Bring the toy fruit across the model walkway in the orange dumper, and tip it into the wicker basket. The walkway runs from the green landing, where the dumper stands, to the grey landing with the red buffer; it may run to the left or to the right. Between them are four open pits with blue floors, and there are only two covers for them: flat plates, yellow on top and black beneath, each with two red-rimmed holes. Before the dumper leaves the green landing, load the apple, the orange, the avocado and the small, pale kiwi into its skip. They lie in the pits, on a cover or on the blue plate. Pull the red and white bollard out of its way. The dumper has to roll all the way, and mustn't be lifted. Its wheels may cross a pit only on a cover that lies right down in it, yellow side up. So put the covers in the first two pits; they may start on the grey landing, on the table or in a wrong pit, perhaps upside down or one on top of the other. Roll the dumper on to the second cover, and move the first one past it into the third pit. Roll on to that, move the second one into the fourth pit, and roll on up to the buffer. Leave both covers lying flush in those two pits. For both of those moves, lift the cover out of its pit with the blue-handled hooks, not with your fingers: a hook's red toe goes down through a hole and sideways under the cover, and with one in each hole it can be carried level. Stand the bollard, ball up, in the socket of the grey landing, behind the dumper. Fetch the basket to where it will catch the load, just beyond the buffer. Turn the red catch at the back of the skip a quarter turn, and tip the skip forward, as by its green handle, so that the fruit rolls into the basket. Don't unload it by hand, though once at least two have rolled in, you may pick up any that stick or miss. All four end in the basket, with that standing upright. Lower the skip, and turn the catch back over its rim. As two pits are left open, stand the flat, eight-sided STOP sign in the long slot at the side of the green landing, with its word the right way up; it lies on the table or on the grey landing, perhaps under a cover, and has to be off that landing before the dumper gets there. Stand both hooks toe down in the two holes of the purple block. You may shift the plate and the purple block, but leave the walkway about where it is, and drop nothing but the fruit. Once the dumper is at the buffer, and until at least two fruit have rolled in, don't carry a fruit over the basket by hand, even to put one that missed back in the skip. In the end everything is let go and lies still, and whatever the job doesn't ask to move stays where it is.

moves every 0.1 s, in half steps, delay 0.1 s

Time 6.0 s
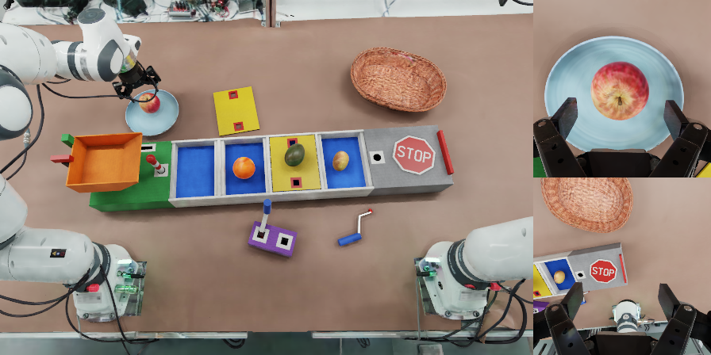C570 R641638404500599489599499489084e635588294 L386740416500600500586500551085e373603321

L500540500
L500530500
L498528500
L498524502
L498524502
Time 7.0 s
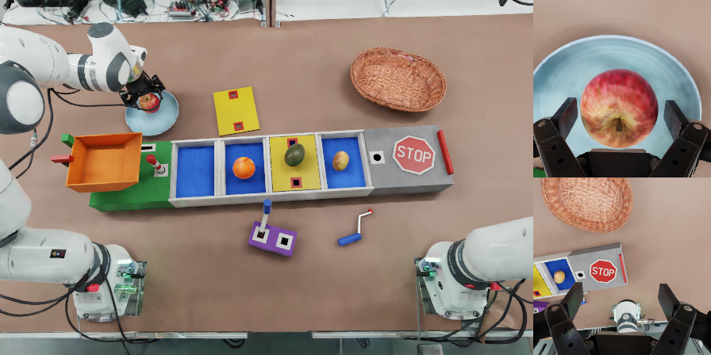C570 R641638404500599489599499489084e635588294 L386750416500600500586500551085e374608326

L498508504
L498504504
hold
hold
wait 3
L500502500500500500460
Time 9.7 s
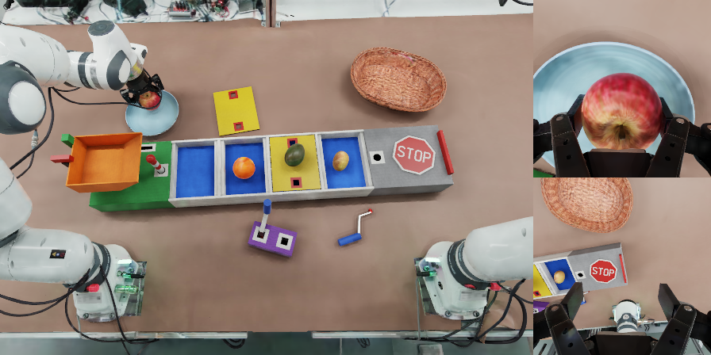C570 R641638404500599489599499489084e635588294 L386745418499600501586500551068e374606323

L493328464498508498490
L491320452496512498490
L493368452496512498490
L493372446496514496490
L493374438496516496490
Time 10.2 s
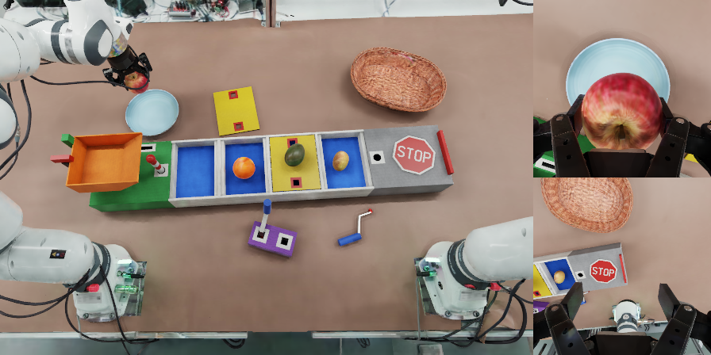C570 R641638404500599489599499489084e635588294 L385718416498600501587501549068e373596309

L494360430496518496490
L488356406498520494490
L483360382498522494490
L486402396498518494490
L484438390498516494490
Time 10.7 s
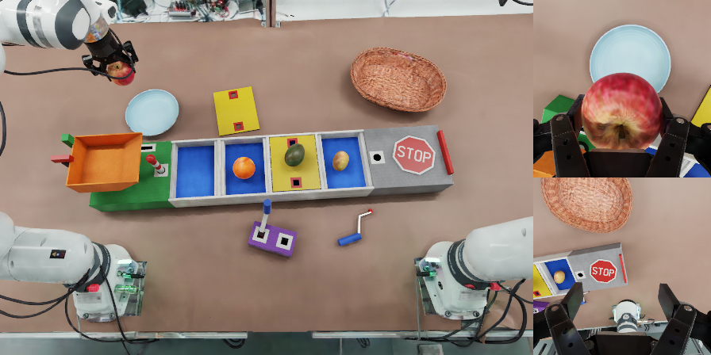C570 R641638404500599489599499489084e635588294 L383695405496600501591503542068e372589293

L487466388498514492490
L485480382496514492490
L486484400496512492490
L484482398498512494490
L484482392500514494490
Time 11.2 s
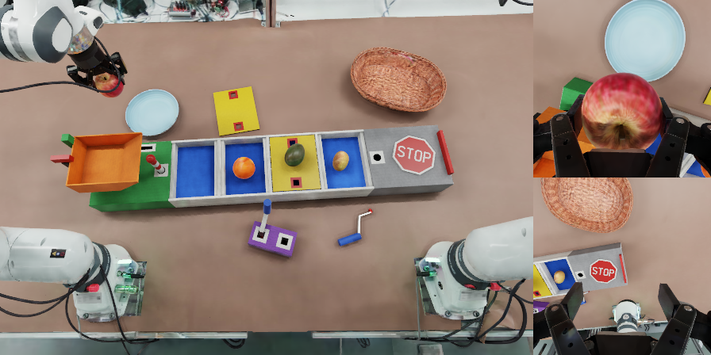C570 R641638404500599489599499489084e635588294 L380692391497600500593503537068e371585277

L483484382500514492490
L484484398500512492490
L482484394500512492490
L482486392500512494490
L483486382500514494490
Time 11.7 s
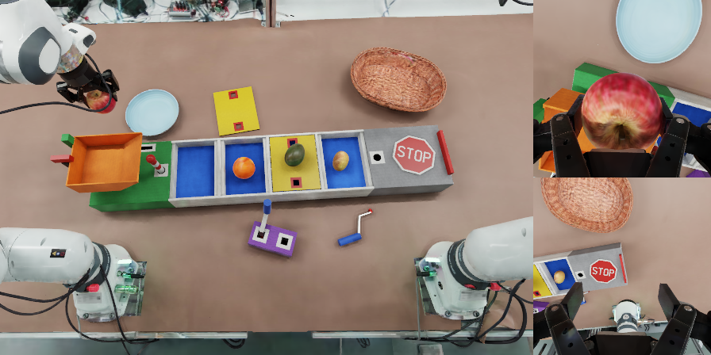C570 R641638404500599489599499489084e635588294 L377692376497600500594503533068e370585263

L486486400500512494490
L484486396502512492490
L484486392502512492490
L483488384502514494490
L486488402502512494490
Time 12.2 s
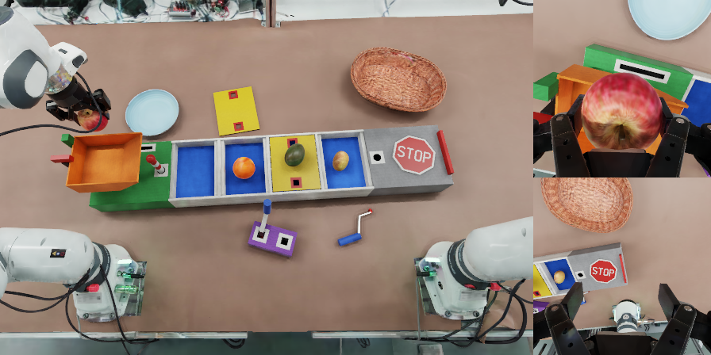C570 R641638404500599489599499489084e635588294 L374692361497600499596503529068e369588247

L486488400502512494490
L484490396502514494490
L481492388502514494490
L482492406504512496490
L482508408504512496490
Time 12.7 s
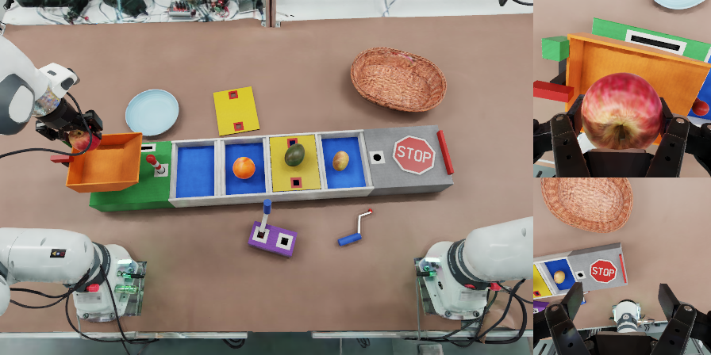C570 R641638404500599489599499489084e635588294 L372691346499600498597502525068e368594231

L480526410504512498490
L480528424504512498490
L481540442504510498490
L485542460504508500490
L487546474506508500490
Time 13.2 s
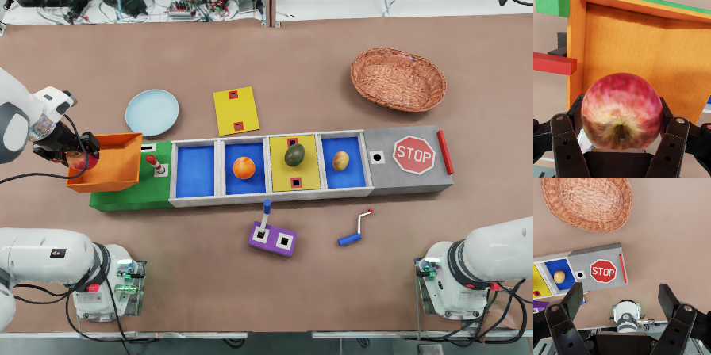C570 R641638404500599489599499489084e635588294 L370697335500600498597500523068e367601220

L486536484506508500490
L486530488504508500490
L486524492504506500490
L486520494504506500490
L486520494504506500490
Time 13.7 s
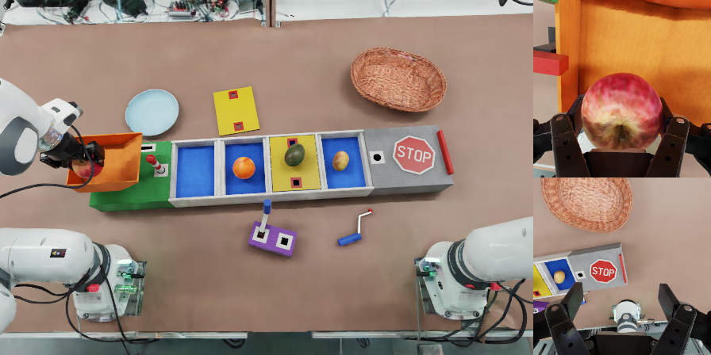C570 R641638404500599489599499489084e635588294 L371704334500600499598500522068e367602219

L486520494502506500490
L486520496502506500490
L486520496502506500490
L486518496502506500490
L486514496500506500490
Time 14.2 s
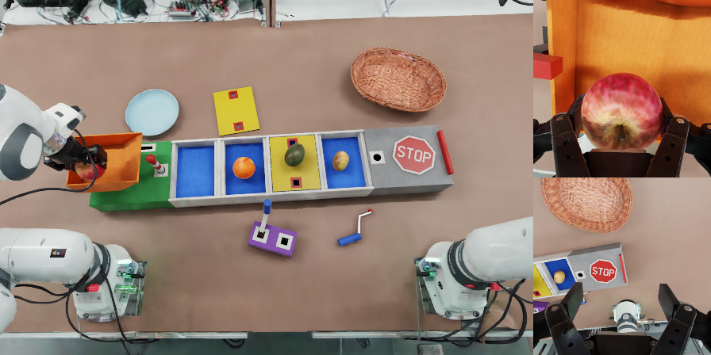C570 R641638404500599489599499489084e635588294 L371707333500600500598500522068e367602219

L484508498500506500490
L484504498500506500514
L484504498500506500513
L486504498500506500513
L486504498500506500508
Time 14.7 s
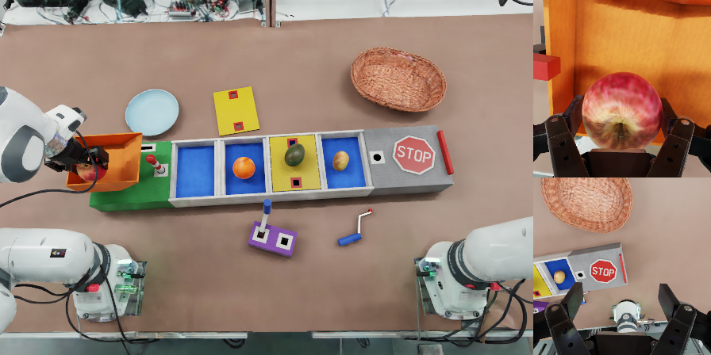C570 R641638404500599489599499489084e635588294 L371708333500600500598500522081e367602219

L486504498500506500500
L486504498500506500500
L486504498500506500500
L486502498
L490502498
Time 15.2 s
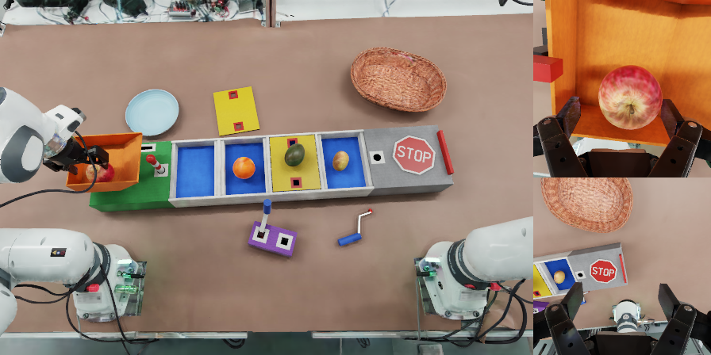C570 R641638404500599489599499489084e635588294 L369708333500600501598500520080e368602219

L496500498
hold
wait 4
L504470500
L506440500
L530412503500510500505
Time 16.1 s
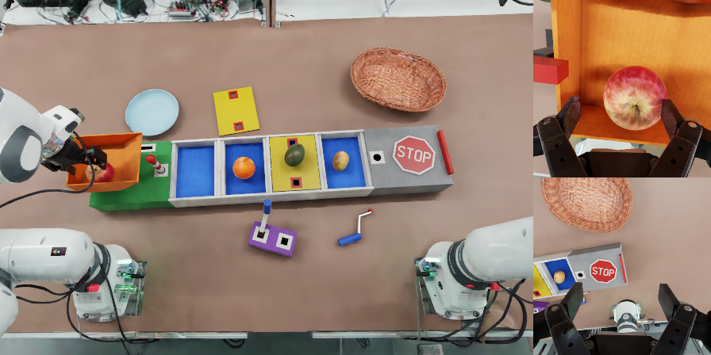C570 R641638404500599489599499489084e635588294 L369707333500600500598500520080e368602219

L558390505500520500505
L588410506502528500500
L610436502502532498500
L618464501500534498500
L594480494498526496500
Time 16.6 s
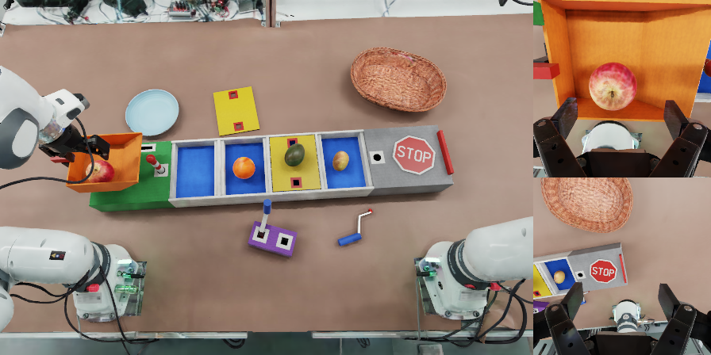C570 R641638404500599489599499489084e635588294 L380694336498600502600502504085e364602219

L592486496496526496500
L596490502496528496500
L608492506494532498500
L596494508494526498500
L600496510494528498500
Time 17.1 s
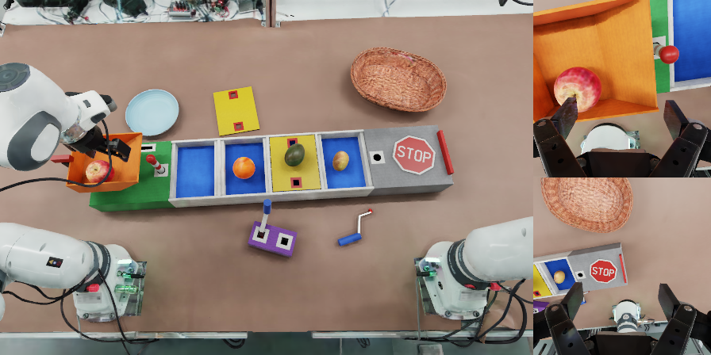C570 R641638404500599489599499489085e635588294 L394693336498600503599502486085e360601222

L606498512494528498500
L616498513494532496500
L600498508494526496500
L602498508494526498500
L606498508494528498500
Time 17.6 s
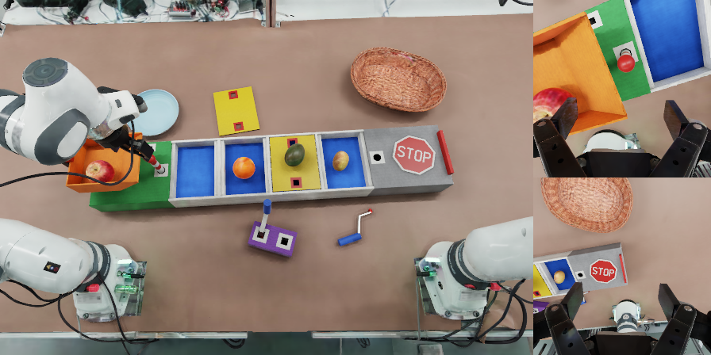C570 R641638404500599489599499489085e635588294 L408693338498600503595503469085e359595232

L616496509494532496500
L602498504494526496500
L604498504492526496500
L608500504492528496500
L618498507494532496500
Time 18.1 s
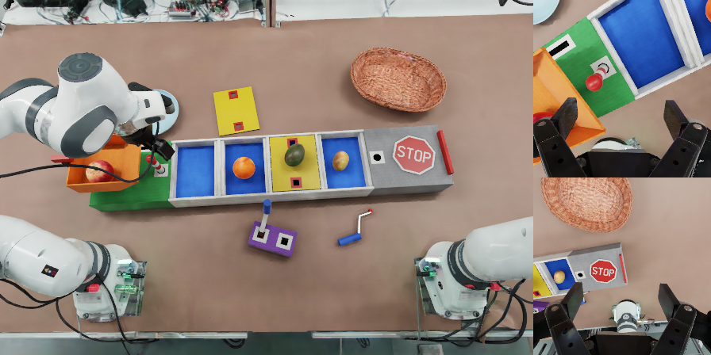C570 R641638404500599489599499489085e635588294 L422693340499600503588503452085e362590242

L602500502494526498500
L606500502492526498500
L610500502492530498500
L618500505494532498500
L602500502494526498500
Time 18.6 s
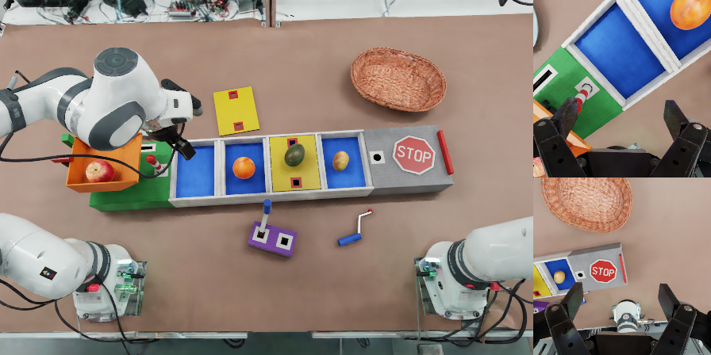C570 R641638404500599489599499489085e635588294 L438692342499600503578502437085e367587252

L602506502494528498500
L604512504496532500500
L610516506496536500500
L614528507496538500500
L612540507496540500500
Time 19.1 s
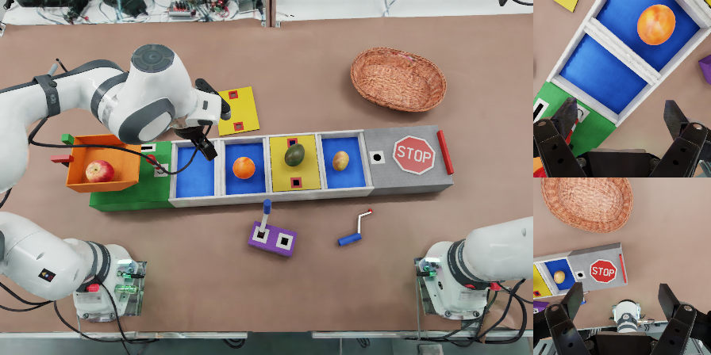C570 R641638404500599489599499489085e635588294 L454694344500600502564501423085e374585264

L602546506496538502500
L594560504496538502500
L584564502496536502500
L574562500498534500500
L564554497498528500500
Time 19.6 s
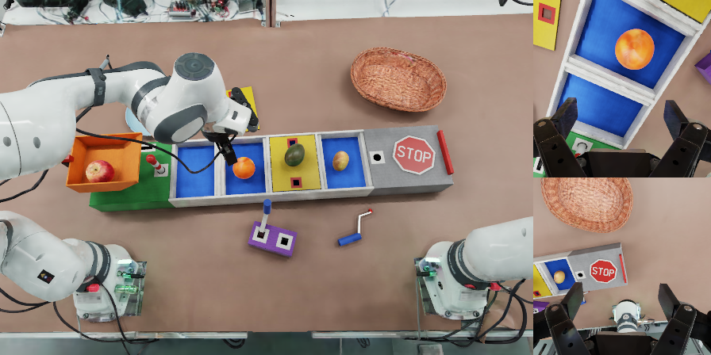C570 R641638404500599489599499489085e635588294 L467705346500600501544501410085e382586277

L552544495498524500500
L544534495498518500500
L538526493498516500500
L534522493498512500500
L532518491500510500500
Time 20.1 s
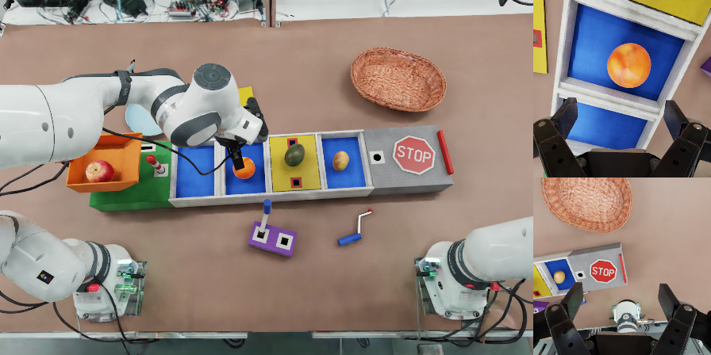C570 R641638404500599489599499489085e635588294 L471712347500600500534500406085e387588284

L532518491500510500500
L532516491500510500500
L532518491498510500500
L528514491498508500500
L526508491
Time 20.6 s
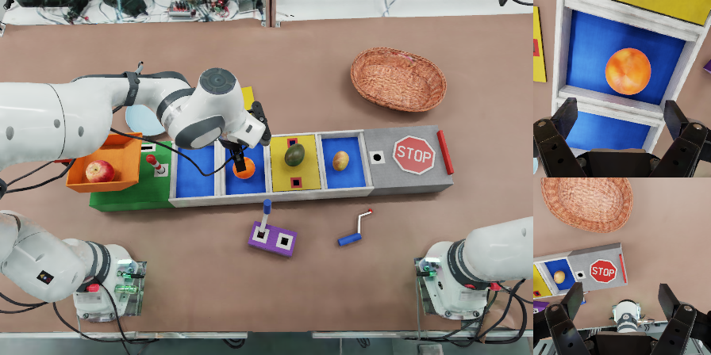C570 R641638404500599489599499489085e635588294 L473715347500600501529501404085e389589287

L524504491
L524500491
L522500491
L522500491
L522500489
L522500489
L522500489
L522500489
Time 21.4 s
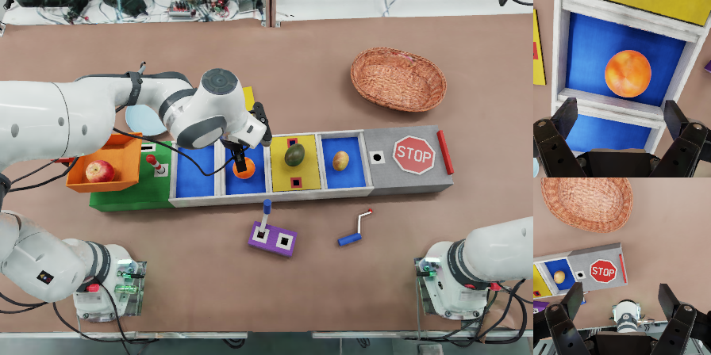C570 R641638404500599489599499489085e635588294 L474716347500600500528501404085e390589288

L518500490
L512502494
L504502498
hold
hold
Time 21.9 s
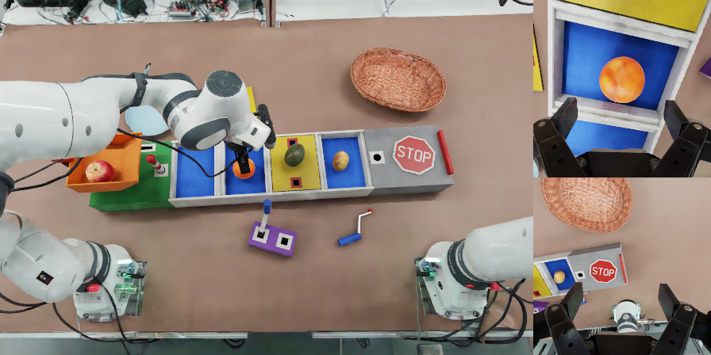C570 R641638404500599489599499489085e635588294 L476716345500600500526500404085e391590289

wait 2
L498526500
L498552498
L498574496
L498588496
L498568494
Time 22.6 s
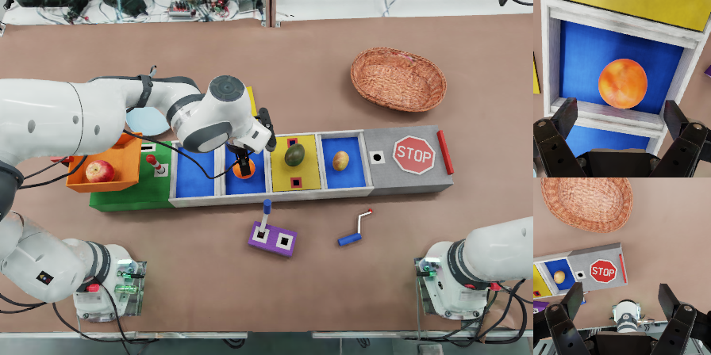C570 R641638404500599489599499489085e635588294 L476724345499600500526500403085e393592292

L496558496
L494548498
L494542500
L492532500
L492530498
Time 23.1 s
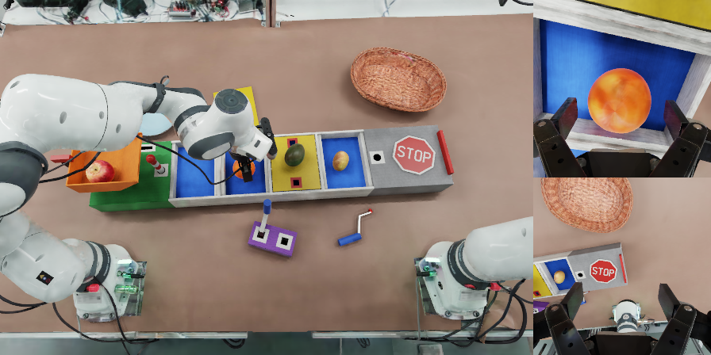C570 R641638404500599489599499489085e635588294 L477733345499600499526499403085e397595298

L492526498
L492524498
L492524498
L494522498
L494522498
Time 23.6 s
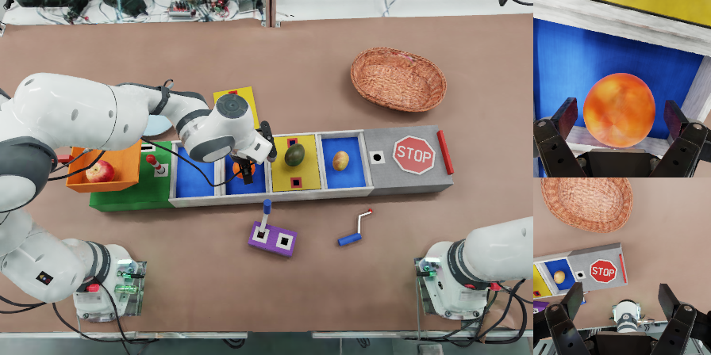C570 R641638404500599489599499489085e635588294 L477737345499600499526499403085e398596300

L492522498
L492516498
L492510498
L492506498
L494502498
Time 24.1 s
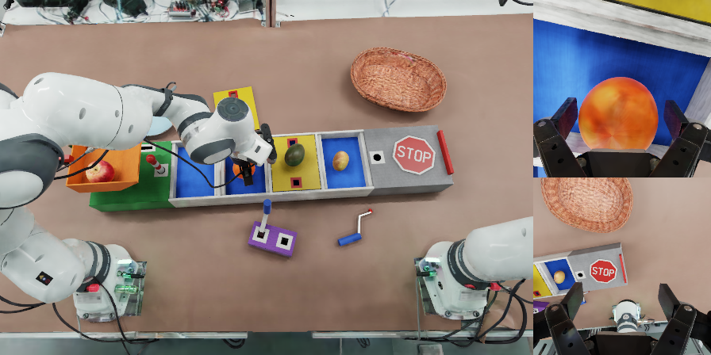C570 R641638404500599489599499489085e635588294 L477740345500600499526499403085e399597302

L494502498
L494500498
L492500500
L492500500
L492500500
L492500498
L494500498
L494500498
L494498498
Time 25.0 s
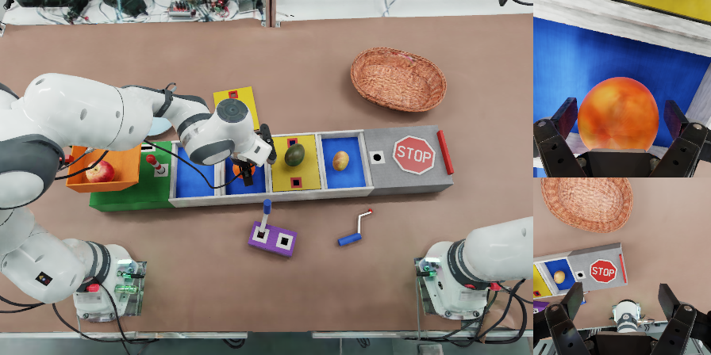C570 R641638404500599489599499489085e635588294 L477741345500600499527499404085e399597302

L494498500
L494498500502498500460
L494498500502498500460
L494498498502498498460
L494498498502498498460
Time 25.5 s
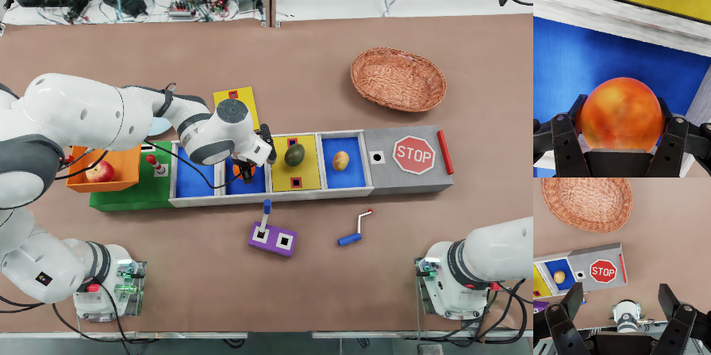C570 R641638404500599489599499489085e635588294 L477741345500600500527500404064e399597302

L494498498502498500460
L494498498500498500460
L494498498500498500460
L494498498
L494498498
L494498498
L494498498
L494498498
L494498498
L494498498
L494498498
L494498498
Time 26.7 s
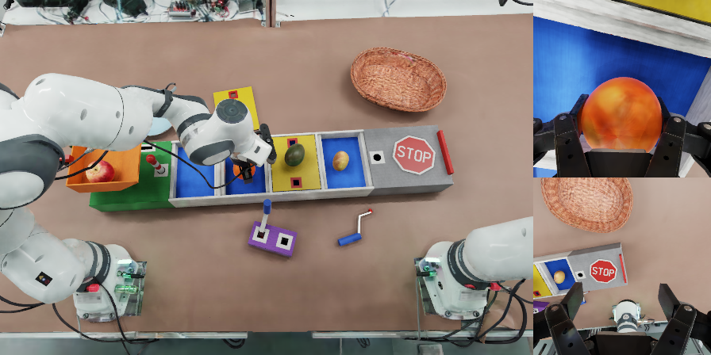C570 R641638404500599489599499489085e635588294 L477741345500600500528500404064e399597301

L494498498
L494498496
L496498496
L498498496
L500498496
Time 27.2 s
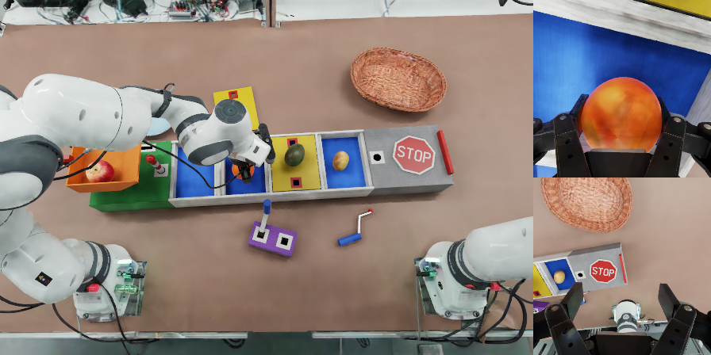C570 R641638404500599489599499489085e635588294 L476741345500600500528500404064e399597301

L502498496
L502498496
L502498496
L502498496
L502498496
L502498496
L502498498
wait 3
L502470500
L502442500
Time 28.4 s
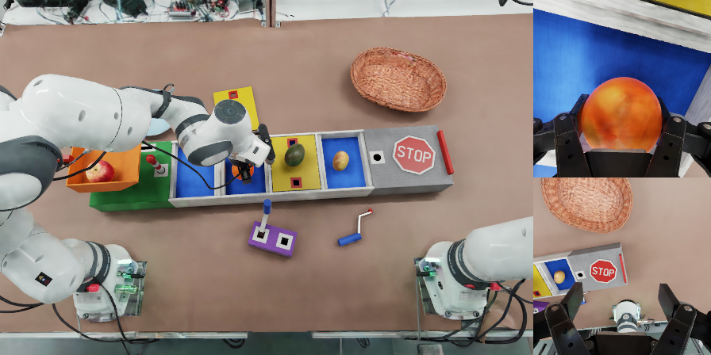C570 R641638404500599489599499489085e635588294 L476740344500600500529500404064e398596299

L498408502500508500490
L494384504502512500490
L484362508502524500490
L474350511502532500490
L462346513502542498490
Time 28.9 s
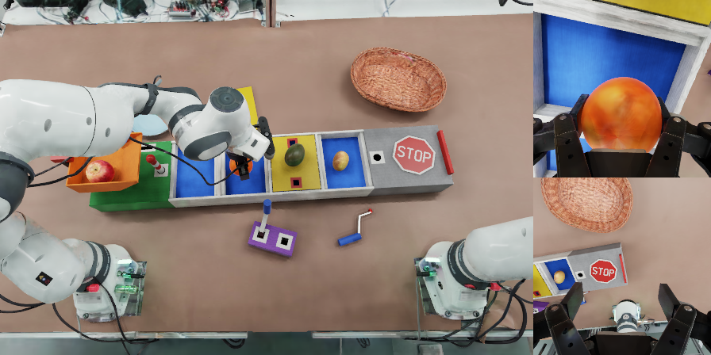C570 R641638404500599489599499489085e635588294 L475722343500600499521499402064e392591290

L456346515502548498490
L442358517502552500490
L430372516502554500490
L420402518502550500490
L412428520502546498490
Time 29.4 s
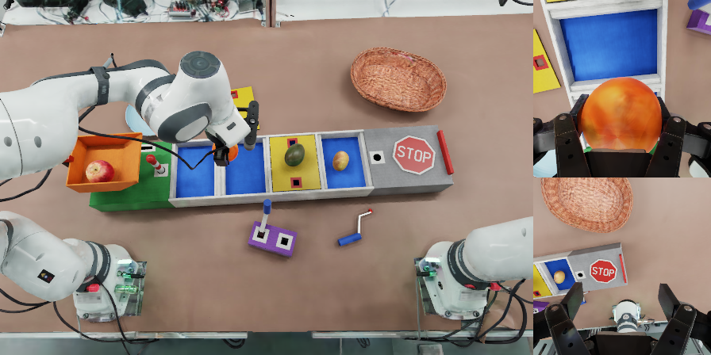C570 R641638404500599489599499489085e635588294 L465697344500600499489499401064e380586274

L414452518502540500490
L410472516502538500490
L406482514502536500490
L400488516502536500490
L424490514502526500490
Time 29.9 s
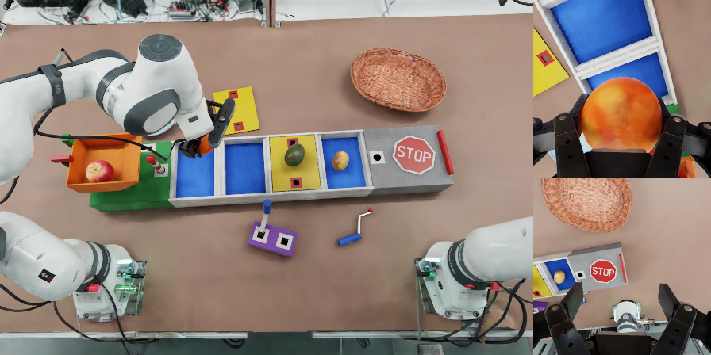C570 R641638404500599489599499489085e635588294 L449692345500600499466499406064e372585263

L422488512502524498490
L418488512502528498490
L406490514502532500490
L424490514502524500490
L418488514504524500490
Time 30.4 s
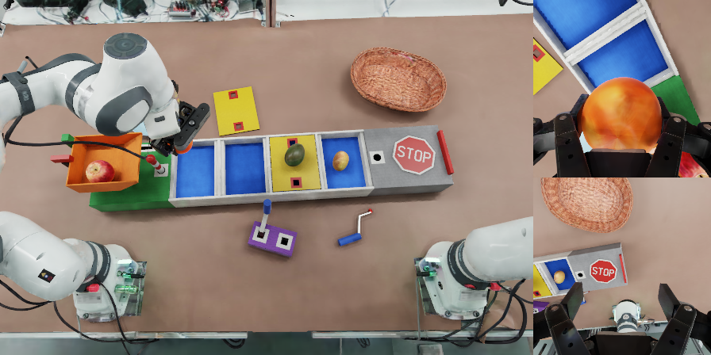C570 R641638404500599489599499489085e635588294 L435692346501600498451499413064e366586257

L412488516504528502490
L398488518504534502490
L416488520506526504490
L410488520508526504490
L404488520508528504490
